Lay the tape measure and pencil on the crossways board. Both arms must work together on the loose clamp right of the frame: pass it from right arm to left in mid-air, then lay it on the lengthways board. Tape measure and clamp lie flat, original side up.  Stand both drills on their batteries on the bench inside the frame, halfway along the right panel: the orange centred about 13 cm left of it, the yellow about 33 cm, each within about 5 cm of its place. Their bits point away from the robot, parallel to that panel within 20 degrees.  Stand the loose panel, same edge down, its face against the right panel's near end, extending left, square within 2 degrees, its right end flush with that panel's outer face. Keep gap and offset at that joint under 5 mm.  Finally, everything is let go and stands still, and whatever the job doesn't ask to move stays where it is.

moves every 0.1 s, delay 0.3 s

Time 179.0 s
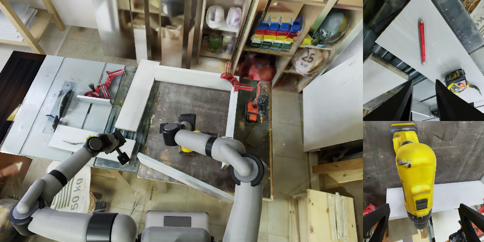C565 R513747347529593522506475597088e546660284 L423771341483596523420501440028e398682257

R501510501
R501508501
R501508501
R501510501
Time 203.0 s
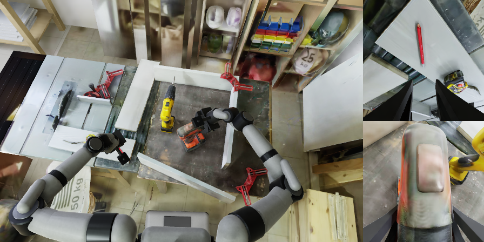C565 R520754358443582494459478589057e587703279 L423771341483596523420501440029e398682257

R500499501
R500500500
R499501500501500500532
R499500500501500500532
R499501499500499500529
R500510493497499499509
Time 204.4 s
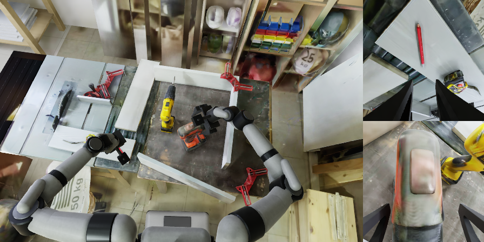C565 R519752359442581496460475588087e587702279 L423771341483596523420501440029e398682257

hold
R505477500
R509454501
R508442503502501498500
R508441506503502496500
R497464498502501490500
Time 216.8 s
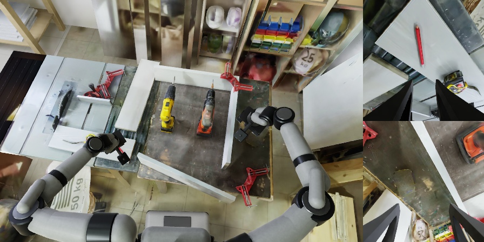C565 R577740350500599513428491569063e587667261 L423771341483596523420501440029e398682257

R520519480498513503500
R518522478497513503500
R517524477497513502500
R516525478497513502500
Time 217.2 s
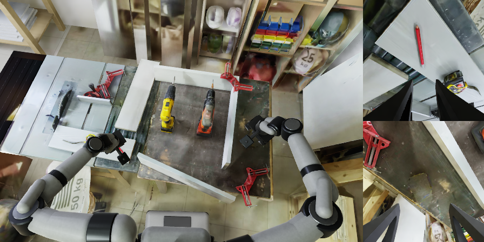C565 R585748341498599510442490581063e591667255 L423771341483596523420501440029e398682257

R514526478497513502500
R514527476497513502500
R514528475497513502500
R515527476497513503500
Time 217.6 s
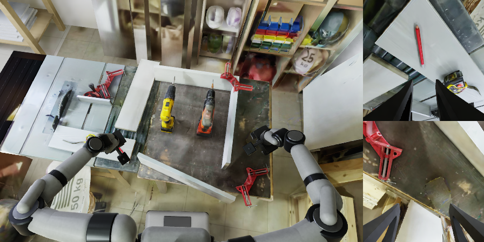C565 R590758333497600507456493589063e593668251 L423771341483596523420501440029e398682257

R513525478496512502500
R509517485497508501500
R506514489498507501500
R506513489499507502500
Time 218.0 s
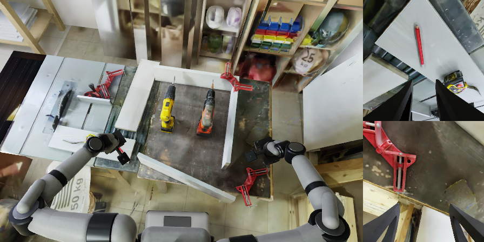C565 R595767325496600503468496595063e594669248 L423771341483596523420501440029e398682257

R508514487498507502500
R507512488498506501500
R506508493499506500500
R506507493499505500500
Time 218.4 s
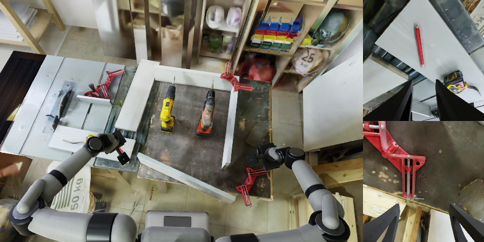C565 R597772321494600501475497597063e595671248 L423771341483596523420501440029e398682257

R504507493499504501500
R504507493499504501500
R505506494499504501500
R505506494499505500500
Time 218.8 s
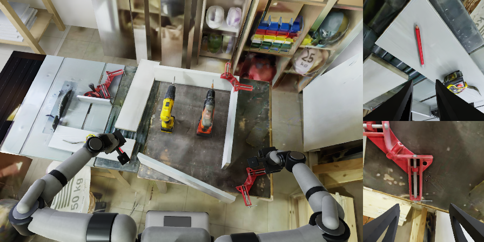C565 R598775319494600501479498598063e595672247 L423771341483596523420501440029e398682257

R505504496500504500500
R504502497
R502501498
R501501498
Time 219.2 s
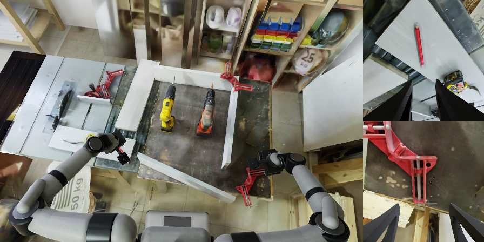C565 R599777317494600500482499598063e595672247 L423771341483596523420501440029e398682257

R501501498
R501501498
R501501498
hold
hold
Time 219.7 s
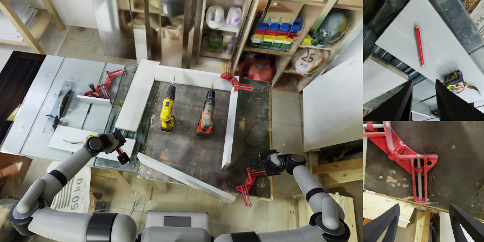C565 R599777317493600501483498599063e595672247 L423771341483596523420501440029e398682257

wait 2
R499515498
R499527496500499501500
R500531493
R501525497
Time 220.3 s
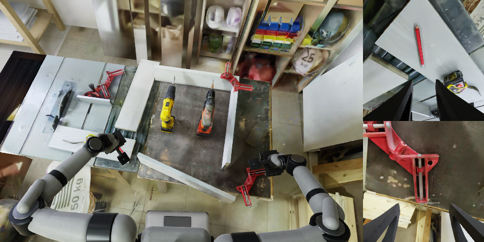C565 R599780316492600502485497599063e596674248 L423771341483596523420501440029e398682257

R501520501
R502517502
R501514502
R501510502
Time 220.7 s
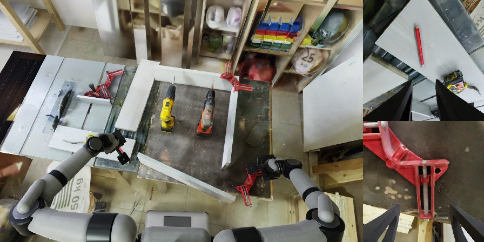C565 R599789314491600501485498599063e596677251 L423771341483596523420501440029e398682257

R502508502
R503505503
R502505503
R501506504
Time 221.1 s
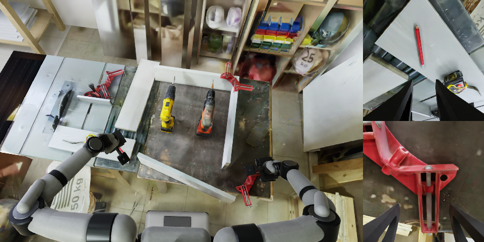C565 R599794313491600500485499599063e596680253 L423771341483596523420501440029e398682257

R502507504
R502506504
R502502504500498499460
R502500505500499499460
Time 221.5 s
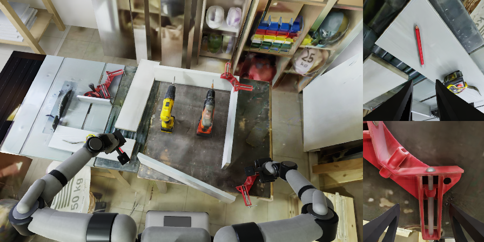C565 R599797313491600499485499599063e596681255 L423771341483596523420501440029e398682257

R503498505501499499460
R501499503500499499472
R501500502500499499473
R501499502500499499472
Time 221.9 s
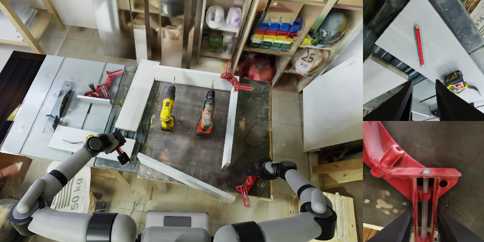C565 R599797314491600500484499599029e596682255 L423771341483596523420501440029e398682257

R501499502
R501500502
hold
R501500502
hold
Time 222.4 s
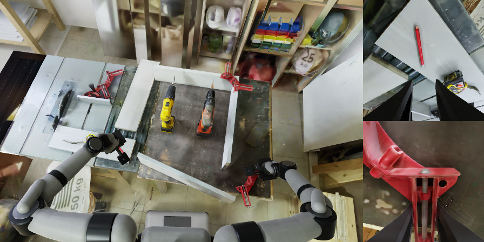C565 R599797314492600499484499599029e596682255 L423771341483596523420501440029e398682257

hold
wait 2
R499476501 L504480505502504500513
R497452502500499500490 L508459510504508499513
R492434507502497501490 L513446514506511498518
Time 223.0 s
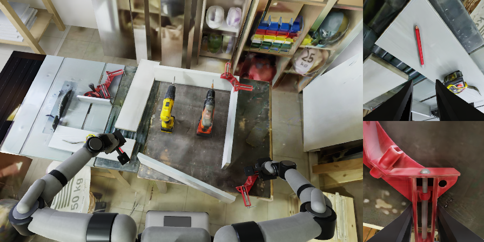C565 R599797314492600499484499599029e596680254 L423771341483596523420501440029e398681256

R493432509503498501490 L514446515506511499511
R487437505501498501490 L520455508504512499515
R483440505501498501490 L524458506504513499509
R475447511501500502490 L528460503503514500511
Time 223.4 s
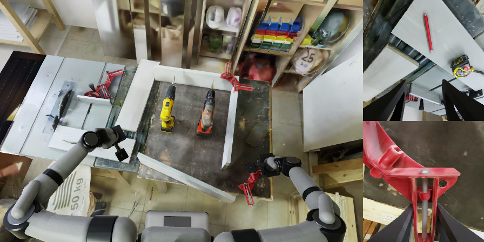C565 R597775315493600498479500598029e595671246 L429753345489595531412505452052e399676254

R467453516501503502490 L530461503503514500507
R463467517501504502490 L529469500502513500508
R462477516500504502490 L528476499501511501505
R463482515500504502490 L526481497501510501500
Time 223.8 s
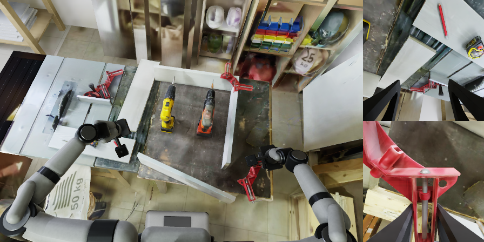C565 R590758318493600498481500598029e594666241 L437740346495593535406507467064e399673254

R473486510500502502490 L520486499501508500500
R473485510500502502490 L521487498501508501500
R470484512499505502490 L526486496500510501500
R461481515500504502490 L531483495500512501500
